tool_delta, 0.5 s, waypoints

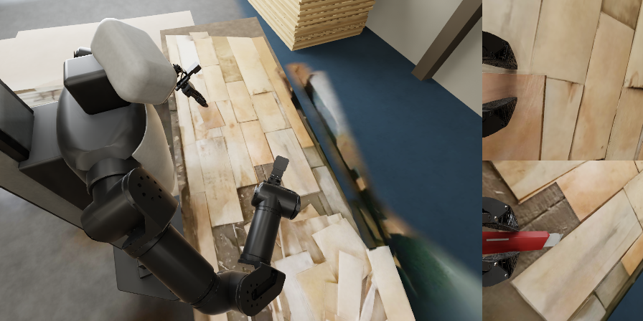R 145 921 452, 21 84 49, 92 1 -40, 29. L -198 956 994, 56 82 6, 35 -17 -92, 40. Camera 970, 0 84 54, 100 0 0

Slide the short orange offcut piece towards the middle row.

R591560564499501501487 L500499504500499501499
